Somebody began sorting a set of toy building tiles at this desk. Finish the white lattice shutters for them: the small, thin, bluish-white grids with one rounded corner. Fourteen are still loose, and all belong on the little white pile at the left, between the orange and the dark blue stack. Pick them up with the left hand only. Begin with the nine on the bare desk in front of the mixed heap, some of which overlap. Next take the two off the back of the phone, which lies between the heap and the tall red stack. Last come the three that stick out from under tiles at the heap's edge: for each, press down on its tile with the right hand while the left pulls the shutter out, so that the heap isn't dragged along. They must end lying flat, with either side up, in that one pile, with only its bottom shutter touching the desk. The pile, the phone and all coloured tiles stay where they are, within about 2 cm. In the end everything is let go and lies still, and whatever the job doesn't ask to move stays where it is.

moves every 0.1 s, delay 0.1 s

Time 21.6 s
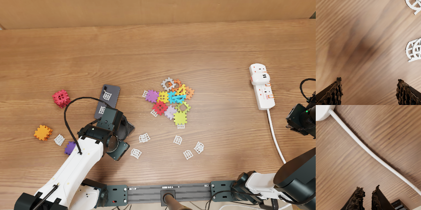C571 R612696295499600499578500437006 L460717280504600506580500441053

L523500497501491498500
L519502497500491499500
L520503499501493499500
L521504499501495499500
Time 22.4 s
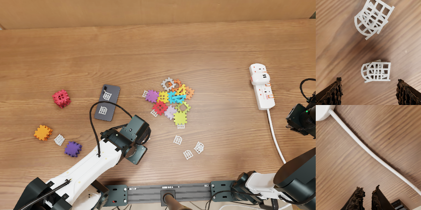C571 R612696295499600499578500437006 L475719278507600507584497446053

L507504501
L506503501
L503505502
L501507502
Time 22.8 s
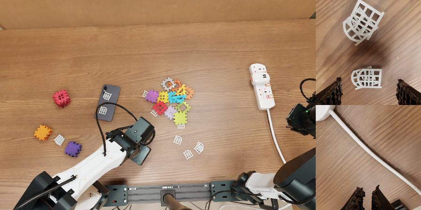C571 R612696295499600499578500437006 L478721277508599507585497447053

L499506501
L498503500
L498501502
L498500502
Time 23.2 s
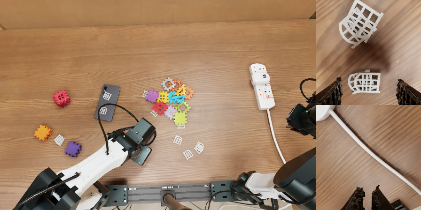C571 R612696295499600499578500437006 L479722277508599507585497448053

L498500502
L498500502
L498500502
L498500502
hold
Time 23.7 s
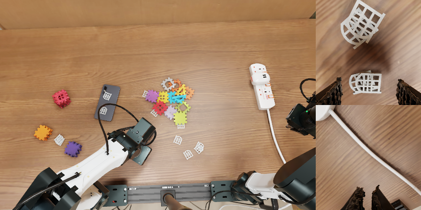C571 R612696295499600499578500437006 L478723277507599507586498448053

hold
hold
L498504499498501501500
L497507498497502502500
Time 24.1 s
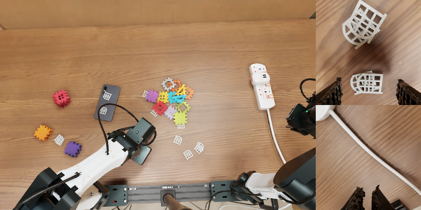C571 R612696295499600499578500437006 L478723278506600507586498448053

L496509497496504503500
L497508497497505502500
L498506498498504501500
L497506498497503502500
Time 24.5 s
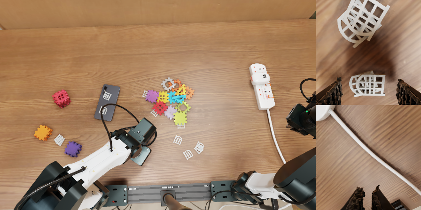C571 R612696295499600499578500437006 L477725277504600504585499447053

L497506497496502502500
L497505497497502502500
L499502499
hold
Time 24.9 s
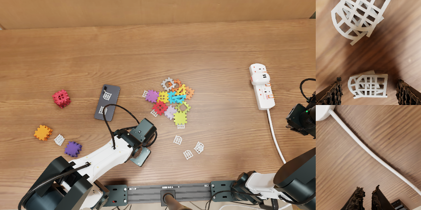C571 R612696295499600499578500437006 L476727275501600501584499446053

hold
hold
L500500501499501500474
L500500501499501500474
L500499501500500499487
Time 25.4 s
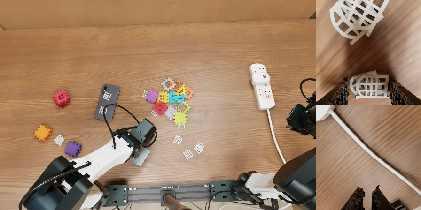C571 R612696295499600499578500437006 L476728275501600500583499445036

L501499502
L501499501
hold
L501499501500500499507
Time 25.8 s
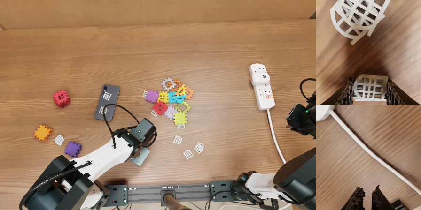C571 R612696295499600499578500437006 L476728275501600500583499445031

hold
hold
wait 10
L502496503502500499505
L504492505504500497500
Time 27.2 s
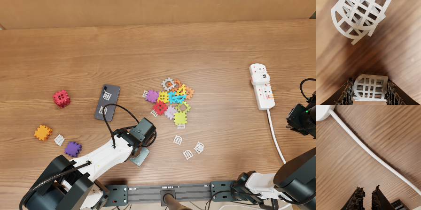C571 R612696295499600499578500437006 L476728275501600500583499445031

L505490506505500496500
L505489506505500496500
L497485507503500498500
L490480508
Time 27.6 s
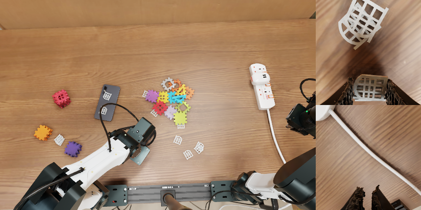C571 R612696295499600499578500437006 L477724277505600506583498445031

L481479514
L477480521501502500500
L471485523501504500500
L469488522501506500500
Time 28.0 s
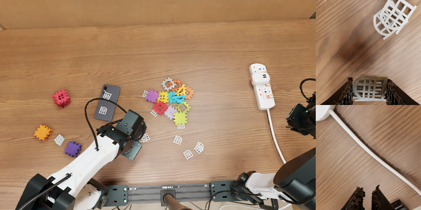C571 R612696295499600499578500437006 L469719281505600505586499449031

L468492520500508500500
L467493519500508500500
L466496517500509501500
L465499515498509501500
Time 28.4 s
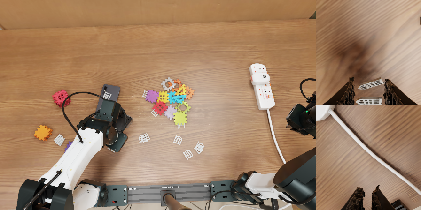C571 R612696295499600499578500437006 L456716287505600506586499449028

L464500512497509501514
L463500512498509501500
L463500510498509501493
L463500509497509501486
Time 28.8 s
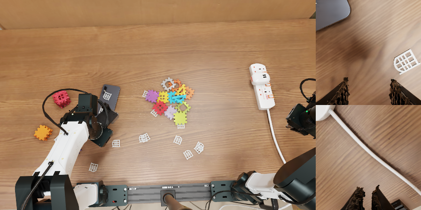C571 R612696295499600499578500437006 L443716291503600505584500446037

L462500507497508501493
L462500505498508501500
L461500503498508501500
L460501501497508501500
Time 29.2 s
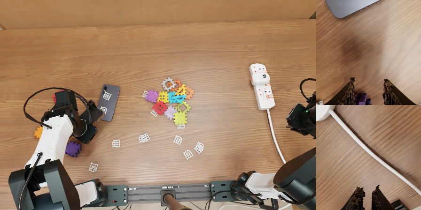C571 R612696295499600499578500437006 L429716293502600504583500444027

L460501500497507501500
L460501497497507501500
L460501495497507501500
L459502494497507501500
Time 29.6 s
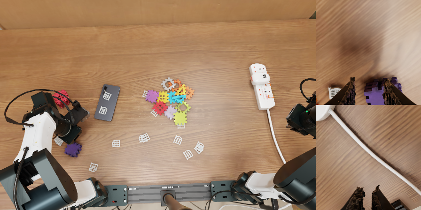C571 R612696295499600499578500437006 L415716293502600504582501443027

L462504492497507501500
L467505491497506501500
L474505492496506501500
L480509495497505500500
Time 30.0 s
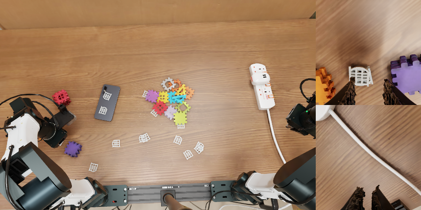C571 R612696295499600499578500437006 L403717289501600503580501441027

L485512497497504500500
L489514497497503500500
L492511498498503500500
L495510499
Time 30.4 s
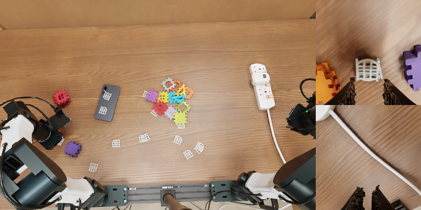C571 R612696295499600499578500437006 L399719288501600502579500438027

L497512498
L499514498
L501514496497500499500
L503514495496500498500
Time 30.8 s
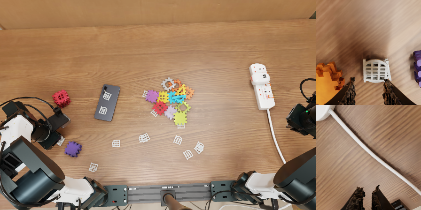C571 R612696295499600499578500437006 L397720289499600504578503437027

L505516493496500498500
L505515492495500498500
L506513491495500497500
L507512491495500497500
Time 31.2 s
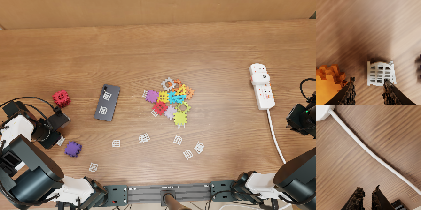C571 R612696295499600499578500437006 L396722290499600504578504437027

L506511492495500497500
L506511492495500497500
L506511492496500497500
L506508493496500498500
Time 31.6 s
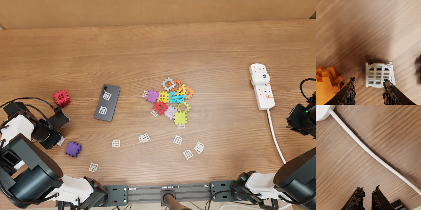C571 R612696295499600499578500437006 L397723289500600503578502437027

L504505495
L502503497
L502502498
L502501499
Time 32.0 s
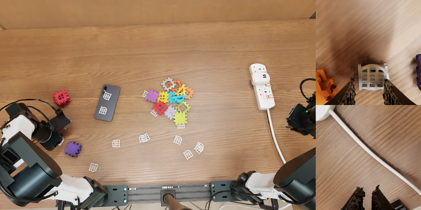C571 R612696295499600499578500437006 L397724288501600500578500437027

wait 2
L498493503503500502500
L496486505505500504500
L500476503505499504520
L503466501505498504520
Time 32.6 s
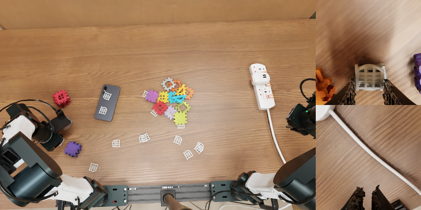C571 R612696295499600499578500437006 L398724287501600500578500437032

L512466495505494503510
L518470492505491503500
L527479487505487502500
L532487484505485501500
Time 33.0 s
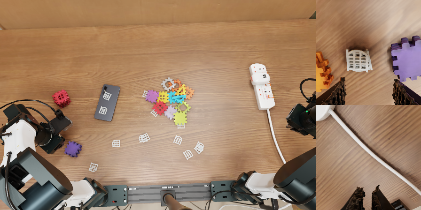C571 R612696295499600499578500437006 L403716284499600502581502441046

L533492483505482500500
L533494483506481499500
L533495484506479499500
L535495484507479499500
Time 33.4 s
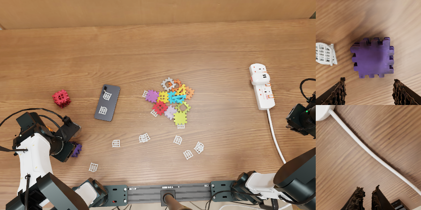C571 R612696295499600499578500437006 L414714276498600504589504454046

L535499485507479499500
L534502485507479499500
L522501492505484498500
L518504493505486498500
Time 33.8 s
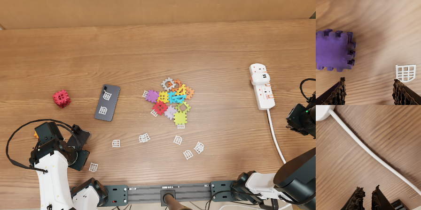C571 R612696295499600499578500437006 L426715269497600507595505469046

L517507495504489499500
L519508493504490499500
L513505497504491499500
L508505499504492500500
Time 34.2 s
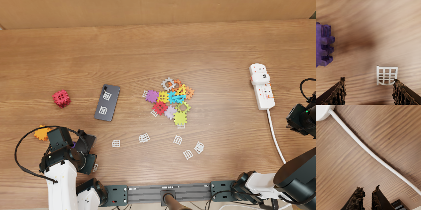C571 R612696295499600499578500437006 L432718266497600508597504478046

L506506500503494500500
L505507501503496500500
L503505502504497501500
L503504503504497501500
